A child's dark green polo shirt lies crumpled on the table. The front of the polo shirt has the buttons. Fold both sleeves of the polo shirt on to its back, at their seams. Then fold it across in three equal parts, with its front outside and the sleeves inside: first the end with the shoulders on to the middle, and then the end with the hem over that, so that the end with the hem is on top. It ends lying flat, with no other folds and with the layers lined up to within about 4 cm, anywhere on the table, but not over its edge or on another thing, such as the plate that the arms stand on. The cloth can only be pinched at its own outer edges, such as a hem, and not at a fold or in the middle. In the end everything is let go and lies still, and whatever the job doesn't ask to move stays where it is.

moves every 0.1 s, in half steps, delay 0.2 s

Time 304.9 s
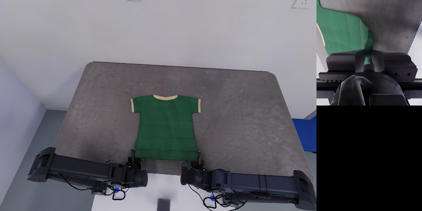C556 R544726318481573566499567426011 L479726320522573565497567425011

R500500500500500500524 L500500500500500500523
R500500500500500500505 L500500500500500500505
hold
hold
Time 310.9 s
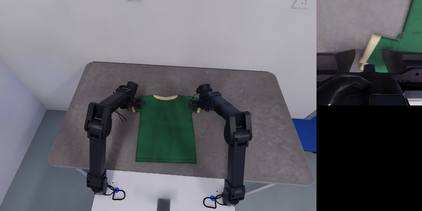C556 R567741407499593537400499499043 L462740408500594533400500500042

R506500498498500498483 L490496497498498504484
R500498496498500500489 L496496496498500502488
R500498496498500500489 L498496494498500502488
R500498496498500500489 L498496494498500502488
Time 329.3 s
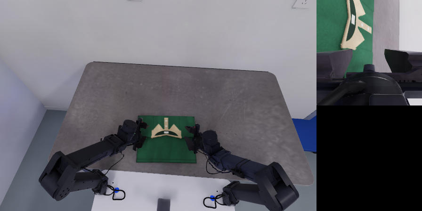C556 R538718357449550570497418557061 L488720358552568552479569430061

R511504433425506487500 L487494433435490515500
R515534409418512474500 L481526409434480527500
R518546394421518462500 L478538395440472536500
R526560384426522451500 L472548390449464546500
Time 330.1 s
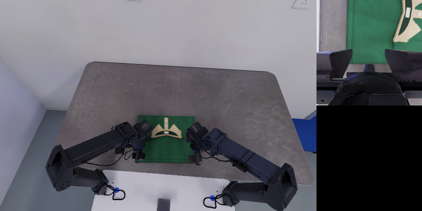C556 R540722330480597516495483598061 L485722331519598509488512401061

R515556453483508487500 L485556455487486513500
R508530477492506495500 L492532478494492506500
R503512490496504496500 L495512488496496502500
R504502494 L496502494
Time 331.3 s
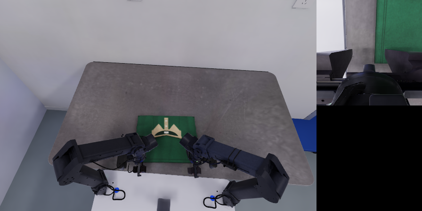C556 R542734318493600499501501600061 L482734319506600499499499400061

hold
R500518498 L502518498
R500536494 L502536498
R498538496 L504536500
R496528500 L508526501
R494514502 L506514502
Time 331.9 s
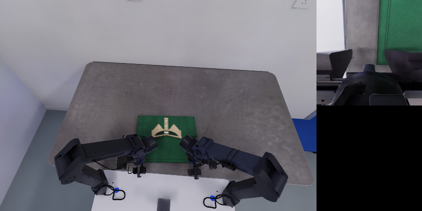C556 R543738317494600498501502600061 L482738318505600498499498400061

R496504502 L504506502
hold
hold
hold
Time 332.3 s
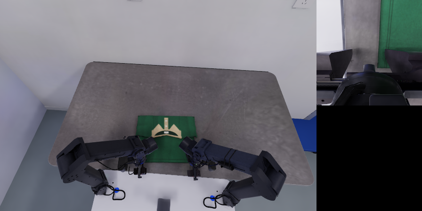C556 R543741316494600499501501600061 L482740318506600498499498400061

R496500502500500502460 L502500502502500500460
R494500502500500502460 L504500502502500500460
R496500500500500502460 L502500502502500500460
R498500498500500502472 L500500502502500500472
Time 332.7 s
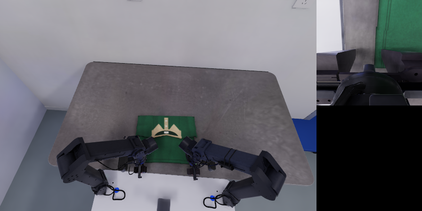C556 R542741317493600500501500600038 L483740318506600498499498400037

R500500498500500500486 L500500502502500500486
R500500498498500500490 L500500500500500500489
R500500498498500500490 L500500500500500500489
R500500498498500500490 L500500500500500500489
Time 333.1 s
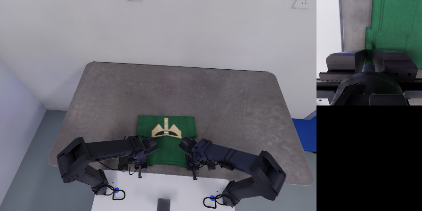C556 R542741317493600500501500600011 L483740318506600499499499400012

R500476500496500500490 L500476502498500500490
R500452504494500500490 L500452504494500500490
R503426514492498501490 L499424514490500501490
R505410520488498499490 L495412518486502501490
R506404530486498499490 L494406529484502503490
R509406535484498499490 L494404534482504503490
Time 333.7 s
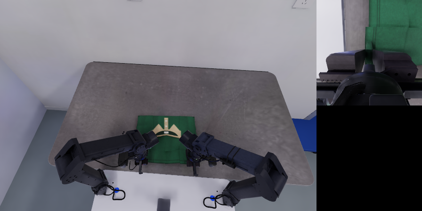C556 R541728321491600496501504600011 L484728322507600496500496400012

R510414551484496497490 L494414549482504503490
R510420561486496497490 L492420561484504503490
R509434574494496498490 L495434575492504503490
R510444581500498498490 L496442583500504500490
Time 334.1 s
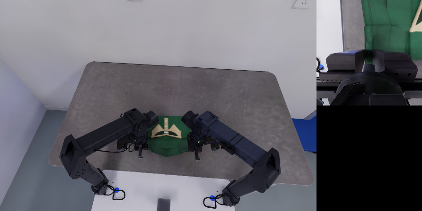C556 R541712330491599489502511599011 L484712332506599489501489401012

R509464594506498498490 L497464592504504502490
R509482602508498495490 L495480601508504501490
R510502606510496495490 L496502605508504501490
R510514608510496497490 L498514606510504501490
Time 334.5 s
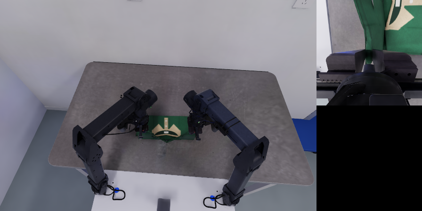C556 R541702348490599490502510599011 L485702350507599490500490401012

R509532600506498498490 L499532600506504502490
R507546592 L499544596
R506558578 L500556580500502502490
R505562566498498498490 L499564568498502502490
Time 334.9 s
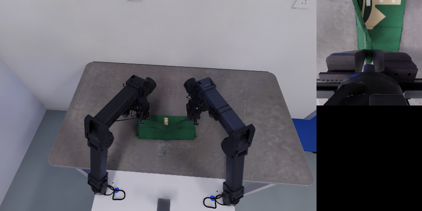C556 R542706368491599495502505600011 L485706369507600494500494400012

R503554548496498498490 L501556548494502500490
R502548534492498499490 L501546536492502499490
R501526518494498500520 L501526518494502498519
R502512504496498500520 L500510504496502498519
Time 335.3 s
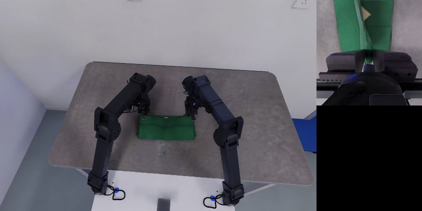C556 R543717379492599492501508600011 L485717381505600492500492400012

R502502500500498500514 L500502500498500498514
hold
hold
R502500504
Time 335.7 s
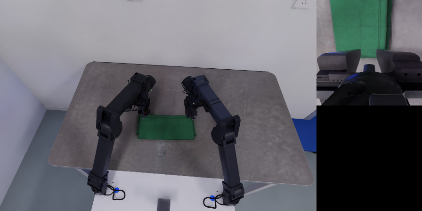C556 R543719380492599489501511599029 L485719382506599490499490401029

R502500504
R502502522508500503500 L501506520
R503506540516500505500 L501510538
R502488556529502510500 L500492550508502495500
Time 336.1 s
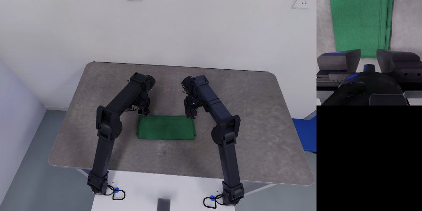C556 R543720381491599490500510600029 L485719383506599490499490401029

R502470560537500513500 L500470552518502493500
R529444544529500510500 L470444534520502493500
R556430524516500505500 L441436518514500495500
R596450503 L403448511508500497500
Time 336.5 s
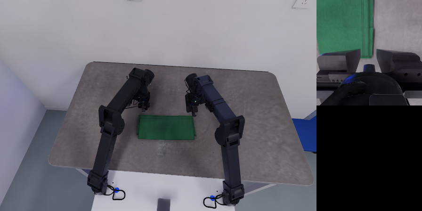C556 R544716390485599507501493600029 L484716392510599496499496400029

R618470491 L380466505
R608490494 L394486502
R588498496 L416494502
R540500495 L460498501
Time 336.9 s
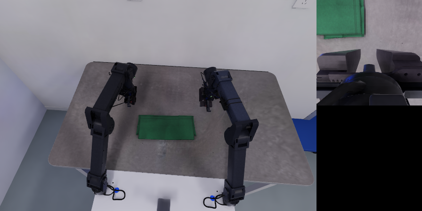C556 R563707392484598513503488599029 L465707394512599501501501400029

R510500497 L486498501
R494500500 L502498502
R496500500 L504496502
L504496502
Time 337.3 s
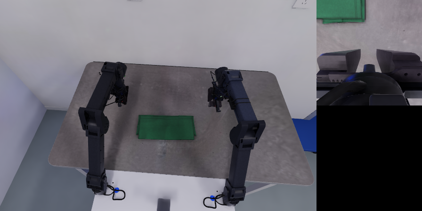C556 R571706391484598512501488599029 L457707394512599500499500400029

L504496502
hold
hold
hold
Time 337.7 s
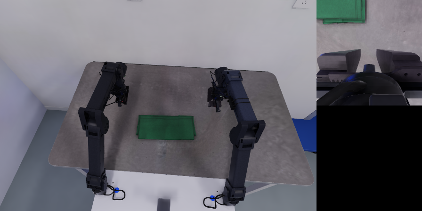C556 R571706391484598512501488599029 L458707394512599501499501400029

hold
hold
hold
hold
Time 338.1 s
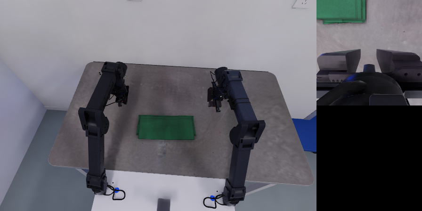C556 R571706391484598512501488599029 L458707394512599501499501400029

hold
hold
hold
hold
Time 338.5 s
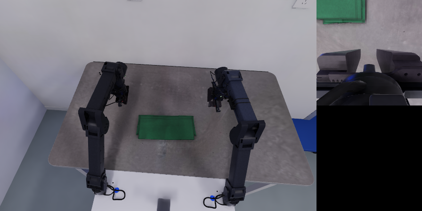C556 R571706391484598512501488599029 L458706394512599501499501400029

hold
hold
hold
hold
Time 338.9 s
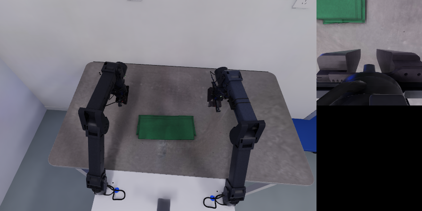C556 R571706391484598512501488599029 L458706394512599501499501400029

done
